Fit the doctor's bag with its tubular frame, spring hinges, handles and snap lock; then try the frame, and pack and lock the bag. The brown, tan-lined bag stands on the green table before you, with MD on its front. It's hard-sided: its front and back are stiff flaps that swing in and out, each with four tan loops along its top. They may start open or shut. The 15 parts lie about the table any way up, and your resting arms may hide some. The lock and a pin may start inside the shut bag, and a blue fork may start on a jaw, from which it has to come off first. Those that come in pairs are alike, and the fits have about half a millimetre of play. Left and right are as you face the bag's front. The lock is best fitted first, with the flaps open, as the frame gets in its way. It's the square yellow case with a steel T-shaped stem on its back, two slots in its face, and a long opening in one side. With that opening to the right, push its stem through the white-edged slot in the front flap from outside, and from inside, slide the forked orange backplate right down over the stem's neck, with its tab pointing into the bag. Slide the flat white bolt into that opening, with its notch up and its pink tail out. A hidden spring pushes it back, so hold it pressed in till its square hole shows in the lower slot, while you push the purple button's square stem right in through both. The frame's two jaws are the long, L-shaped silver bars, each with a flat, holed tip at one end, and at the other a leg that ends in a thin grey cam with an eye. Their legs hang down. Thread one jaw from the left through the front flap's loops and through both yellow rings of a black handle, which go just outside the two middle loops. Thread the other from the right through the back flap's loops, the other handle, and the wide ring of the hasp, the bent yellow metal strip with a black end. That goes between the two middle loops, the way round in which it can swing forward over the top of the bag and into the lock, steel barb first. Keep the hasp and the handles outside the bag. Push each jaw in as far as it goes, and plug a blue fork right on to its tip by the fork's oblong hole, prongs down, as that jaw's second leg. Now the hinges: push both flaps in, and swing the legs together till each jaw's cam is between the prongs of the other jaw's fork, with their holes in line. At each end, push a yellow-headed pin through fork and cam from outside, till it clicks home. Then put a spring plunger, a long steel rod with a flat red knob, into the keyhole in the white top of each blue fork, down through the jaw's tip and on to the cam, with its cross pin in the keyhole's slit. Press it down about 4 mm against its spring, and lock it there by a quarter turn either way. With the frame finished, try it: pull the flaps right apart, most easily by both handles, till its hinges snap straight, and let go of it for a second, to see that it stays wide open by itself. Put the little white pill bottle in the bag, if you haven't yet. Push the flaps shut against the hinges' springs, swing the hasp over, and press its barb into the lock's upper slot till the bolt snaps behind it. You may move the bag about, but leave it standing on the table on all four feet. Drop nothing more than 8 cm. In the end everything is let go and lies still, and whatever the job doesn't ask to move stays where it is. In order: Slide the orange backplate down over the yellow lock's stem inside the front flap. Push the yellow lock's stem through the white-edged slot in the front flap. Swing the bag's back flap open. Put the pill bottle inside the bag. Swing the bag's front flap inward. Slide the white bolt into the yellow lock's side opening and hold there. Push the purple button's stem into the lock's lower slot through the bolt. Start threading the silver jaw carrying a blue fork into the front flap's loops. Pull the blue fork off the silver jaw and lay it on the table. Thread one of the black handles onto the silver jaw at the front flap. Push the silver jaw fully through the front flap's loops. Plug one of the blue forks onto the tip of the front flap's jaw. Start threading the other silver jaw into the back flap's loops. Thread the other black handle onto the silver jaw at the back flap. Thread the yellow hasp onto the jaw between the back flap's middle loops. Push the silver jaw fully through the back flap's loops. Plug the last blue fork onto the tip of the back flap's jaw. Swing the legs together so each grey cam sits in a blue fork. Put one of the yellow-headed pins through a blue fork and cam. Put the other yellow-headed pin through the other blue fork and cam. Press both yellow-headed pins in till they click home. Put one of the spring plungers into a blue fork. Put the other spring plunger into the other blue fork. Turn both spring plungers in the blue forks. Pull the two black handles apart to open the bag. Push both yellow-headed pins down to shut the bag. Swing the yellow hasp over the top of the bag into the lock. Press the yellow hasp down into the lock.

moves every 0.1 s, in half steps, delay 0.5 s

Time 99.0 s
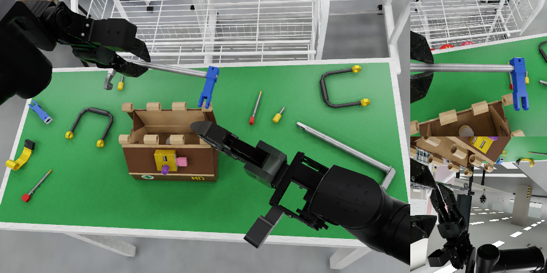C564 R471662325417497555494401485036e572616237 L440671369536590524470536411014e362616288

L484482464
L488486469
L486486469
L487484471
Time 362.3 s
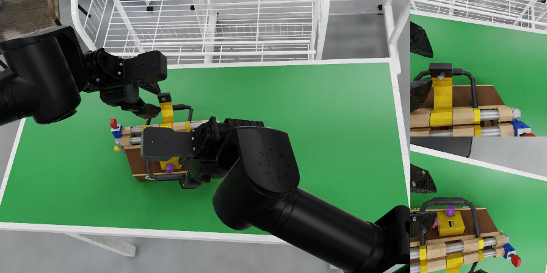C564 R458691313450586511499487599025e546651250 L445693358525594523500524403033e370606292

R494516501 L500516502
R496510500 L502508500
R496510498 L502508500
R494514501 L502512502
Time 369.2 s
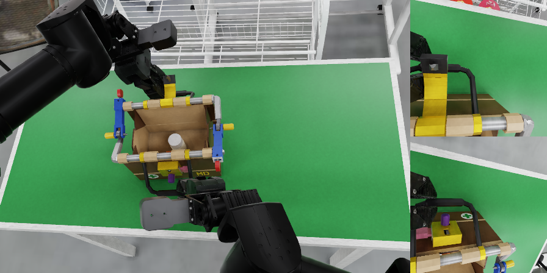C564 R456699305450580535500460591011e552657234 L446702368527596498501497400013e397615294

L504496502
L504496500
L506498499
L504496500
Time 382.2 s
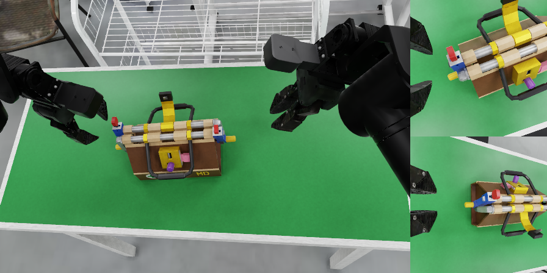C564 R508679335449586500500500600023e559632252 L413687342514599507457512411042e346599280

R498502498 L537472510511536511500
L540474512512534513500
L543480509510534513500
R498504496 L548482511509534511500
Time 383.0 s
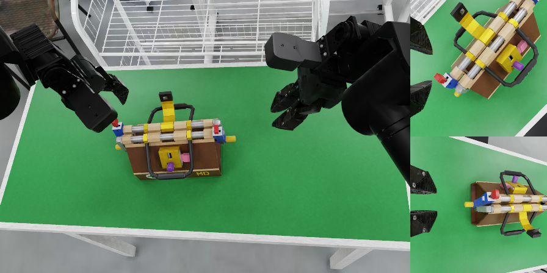C564 R508679335449586500500500600023e560630252 L427674346504598517418513445042e356593285

L525498507505520507500e521508510
L525500503505518506500
L527500507507520507500
L529500505505520507500
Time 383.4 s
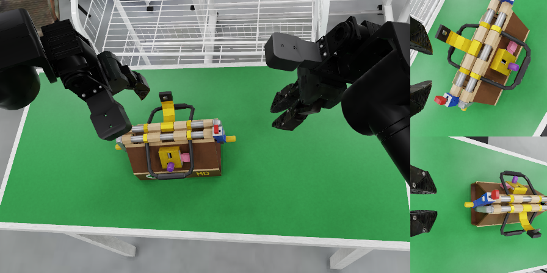C564 R508679335448586500500500600023e560630252 L437672348502597523407510465042e363591288

L513500507504512504500
L511500507504510504500
L510500503503512506500
L514500502504512504500
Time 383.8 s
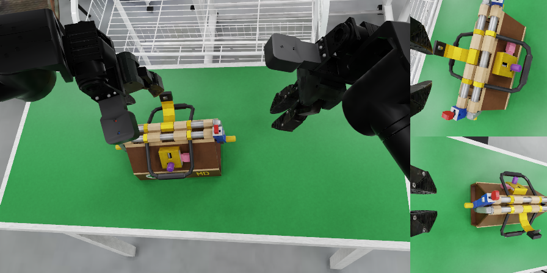C564 R508680335448586500500500600023e561628252 L444671350501596529402506483042e370591290

L511500507504510504500
L512502503503510506500
L513500505504510504500
Re504488502 L506498503502508502500
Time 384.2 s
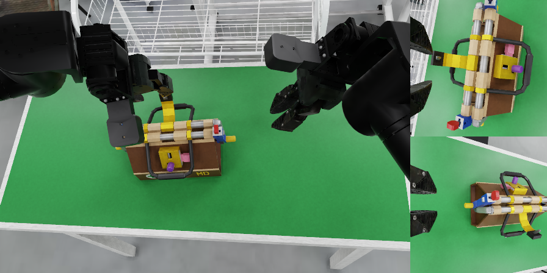C564 R508680335448586499500500600023e561628252 L448672350500595531400503493042e374590291

Re504488502
hold
hold
hold
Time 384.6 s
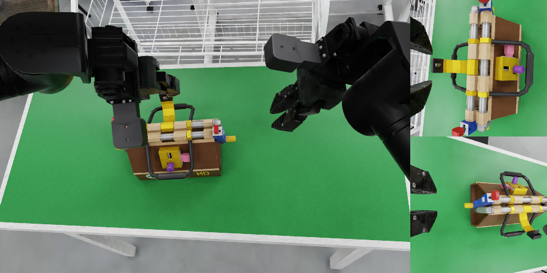C564 R508680335448586499500500600023e561628252 L451672351501594534400501499042e376590292

L499518508
L500536514
L496548515500500502500
L496548515
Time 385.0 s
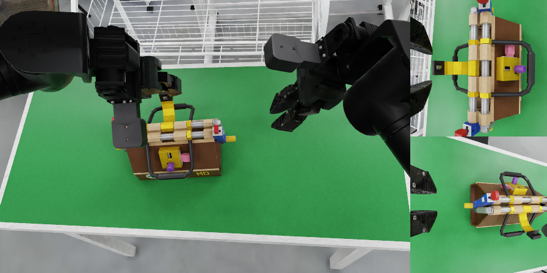C564 R507680335448586499500500600023e561627252 L451672351501594534400501501042e377591292

L497536512
L497526508
L498512504
L498506500
L500502500500500502494
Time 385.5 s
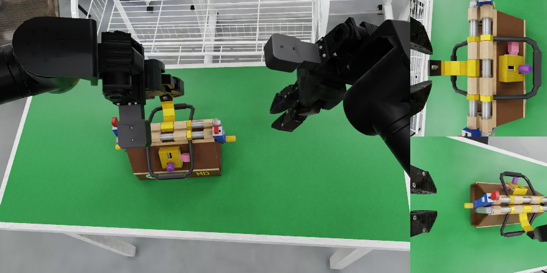C564 R508680335448586499500500600023e561627252 L451679355501594534400500501042e379593293

L500502500500500502494
L498502498500498500487
L496502500500498500487
L498502498500500500487
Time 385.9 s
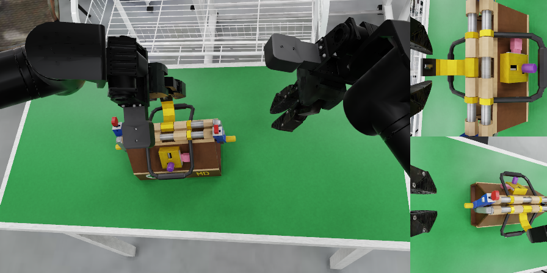C564 R508680335448586499500500600023e561627252 L451682356501594534400500501042e380595294

L498500498500500500487
L498500498500500500487
L498500500500500500494
L500500500500500502494
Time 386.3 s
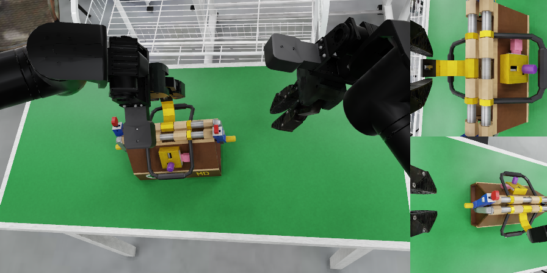C564 R508680335448586499500500600023e561627252 L451682356500594534400500501030e380595294

L499490494508500501494
L499480488514500500504
L500474482516500500500
L500474480518500500500
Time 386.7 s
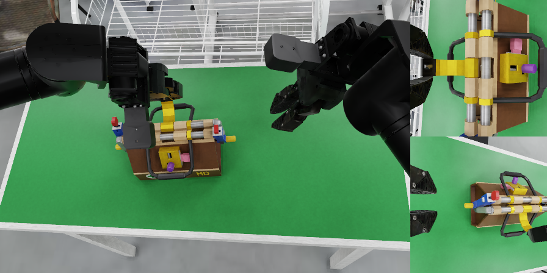C564 R508680335448586499500500600023e561627252 L451682356500594534400500501027e379595293

L499476476518502500500
L499478474516502500500
L499482474516500500500e479506494
L499484472516500500500e481510496
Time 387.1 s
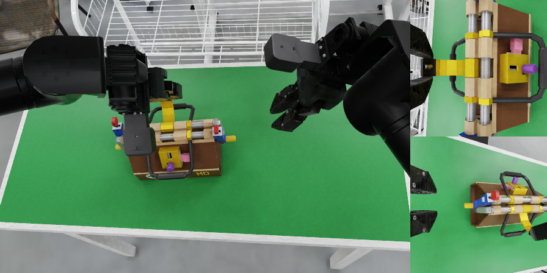C564 R508680335448586499500500600023e561627252 L451679354500591542400500500027e377594293

L500486464516500500500
L499488458516500500500
L500496450508502501500
L500502444
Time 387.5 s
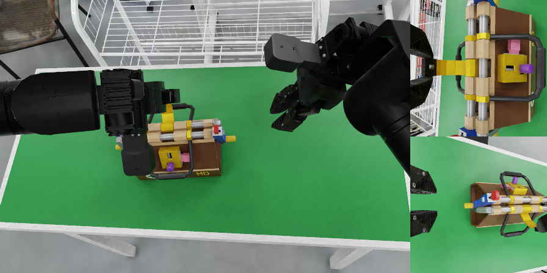C564 R508680335448586499500500600023e561627252 L451674351500584554400500501027e372593291

L499510442
L499516442
L499528442
L498536444
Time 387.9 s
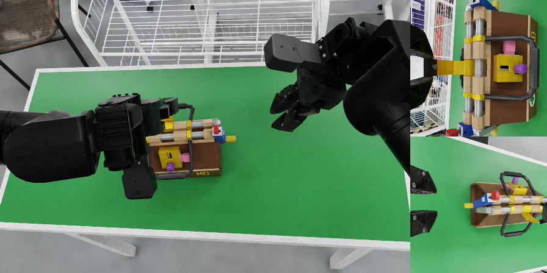C564 R508680335448586499500500600023e561627252 L451671344500578563400500500027e369594291

L498546450e503536506
L497550454e505538506
L498554464
L497548474
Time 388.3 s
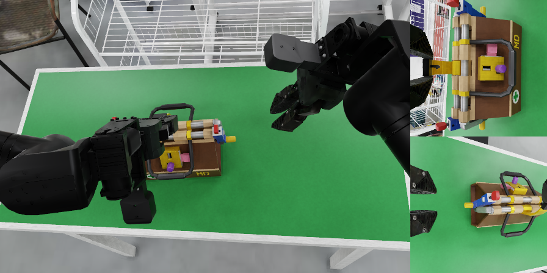C564 R508680335448586499500500600023e561627252 L451672335500577563400500500027e369595291

L498538482
L497532488
L497526492
L498524496
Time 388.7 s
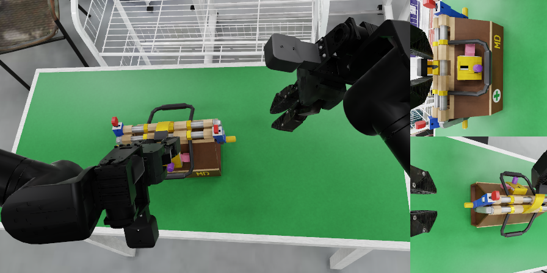C564 R508680335448586499500500600023e561627252 L451680327501578563400500501027e370601292

L500518498
L498518498
L498516500
L498518500
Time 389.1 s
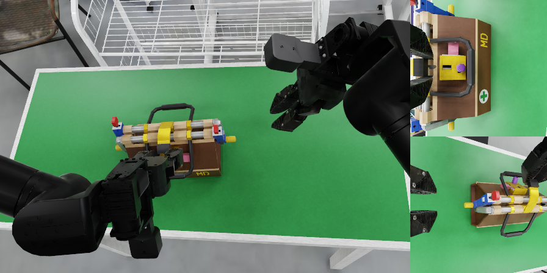C564 R508680335448586499500500600023e561627252 L451686324500578562400499501027e371605292

L498512500
L498506500
hold
hold
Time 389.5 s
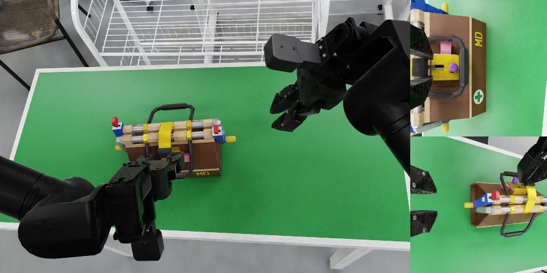C564 R508680335448586499500500600023e561627252 L451689324500578562400499502027e372606292

hold
L498502500500498500514
L498502500500498500510
L500500500500500500507
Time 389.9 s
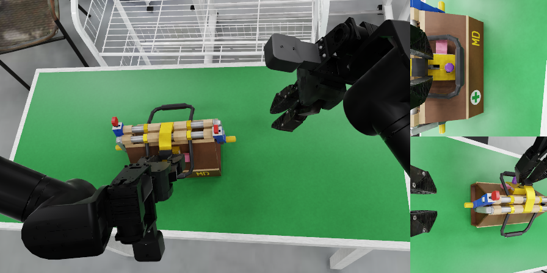C564 R508680335448586499500500600023e561627252 L451690324500578562400499501027e372607292

hold
hold
hold
hold
L501488492
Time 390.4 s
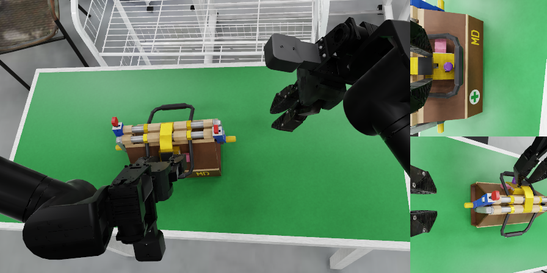C564 R508680335448586499500500600023e561627252 L450691324500579562400499500035e372607293

L502478484
L504472481
L502472482
L501482490
L502492498
hold
L500496500
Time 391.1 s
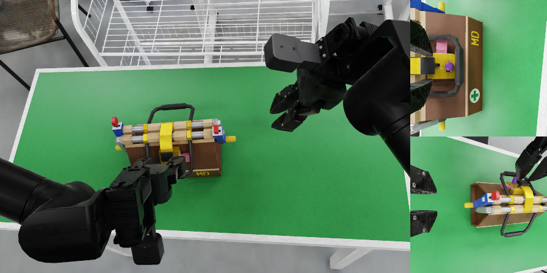C564 R508680335448586499500500600023e561627252 L450688322500579562400499501036e372607292

L500496500
L500496500
L500496502
L500496502
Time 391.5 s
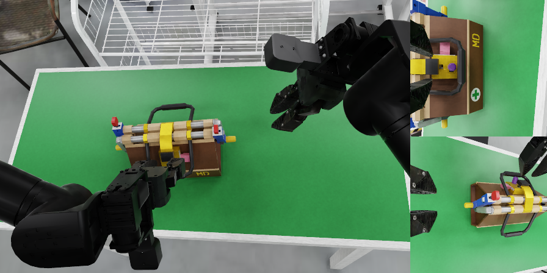C564 R508680335448586499500500600023e561627252 L450686320500579562400499501036e372606292

hold
hold
L500498500500500500464
L500498500500500500464
L500500500500500500473
L500500500500500500493
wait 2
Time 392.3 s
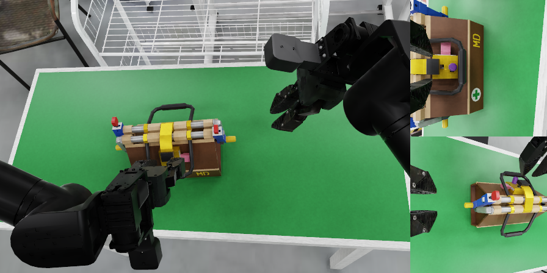C564 R508680335448586499500500600023e561627252 L450686320500579562400499501027e372605292

hold
L502506500
L502512502
L502512502
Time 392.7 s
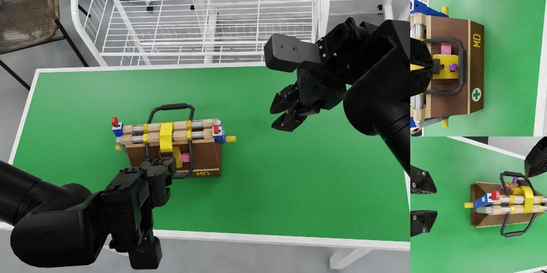C564 R508680335448586499500500600023e561627252 L450686320500579562400499501000e372605292

L500512502
L500512504
L500514504
L500514504
L501516506
L499518506e508498501
L501516506e508496501
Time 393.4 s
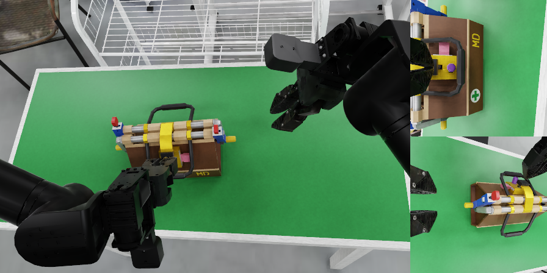C564 R508680335448586499500500600023e561627252 L450688321500579562400499501000e372606293

L499512506
L497510506
L500500500
hold
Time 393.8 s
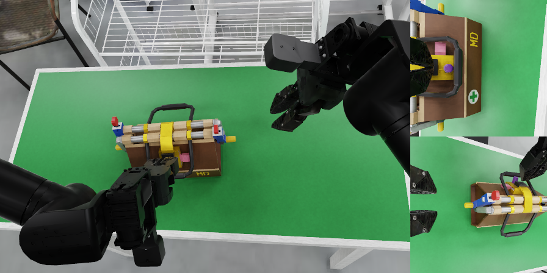C564 R508680335448586499500500600023e561627252 L451690322500579562400500501000e373607293

hold
hold
hold
L498480486500502500540
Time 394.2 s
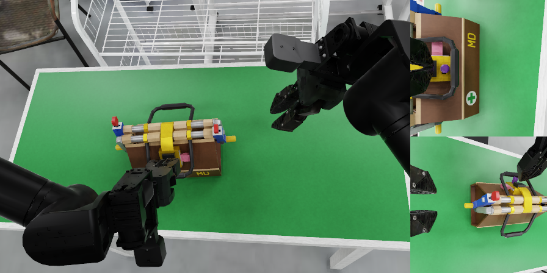C564 R508680335448586499500500600023e561627252 L451691322500579562400500501000e374607293

L497458470500502500540
L500442468500502498540
L503440471500500498540
L503436475502500498540
L505434477502502498540
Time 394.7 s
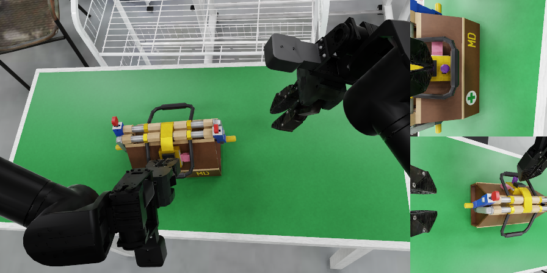C564 R508680335448586499500500600023e561627252 L451690321500579562400499501006e374606293

L505460487500502500532e502462498
L504484498500502500520e506476499
L500496500502500500510
L500500498
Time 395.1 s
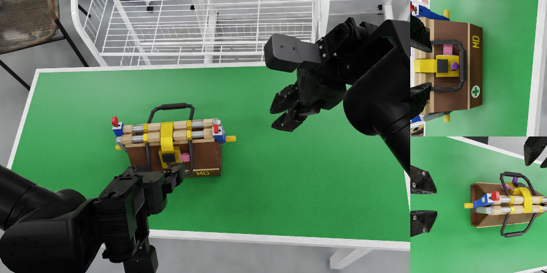C564 R508680335448586499500500600023e561627252 L450680315500579562400499501054e372602292

hold
hold
hold
hold
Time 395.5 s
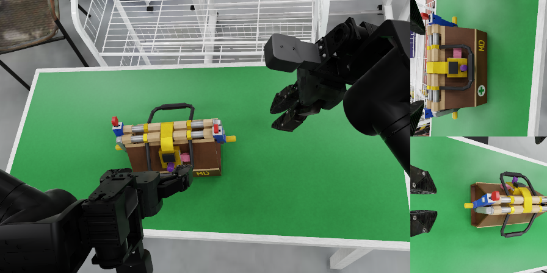C564 R508680335448586499500500600023e561627252 L451673314500579562400500501094e372596292

hold
hold
hold
hold
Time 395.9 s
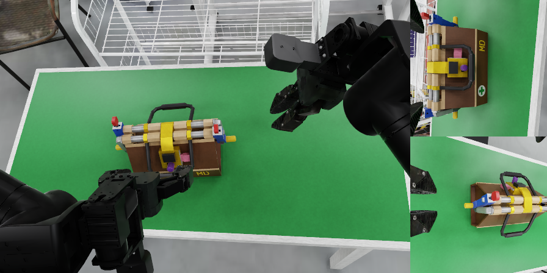C564 R508680335448586499500500600023e561627252 L451673313500578562400500501094e373596292

hold
hold
hold
hold
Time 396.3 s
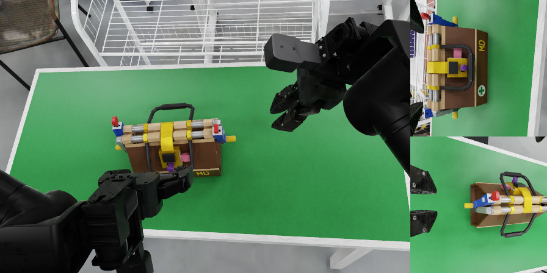C564 R508680335448586499500500600023e561627252 L451673313500578562400500501094e373596292

hold
hold
hold
hold
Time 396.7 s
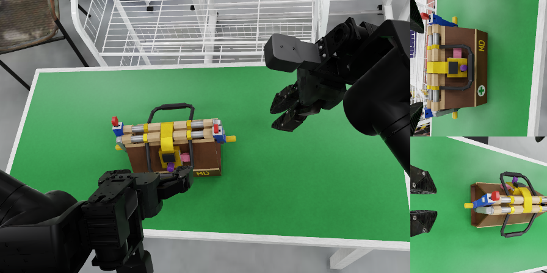C564 R508680335448586499500500600023e561627252 L451674313500578562400500501094e373596292

done
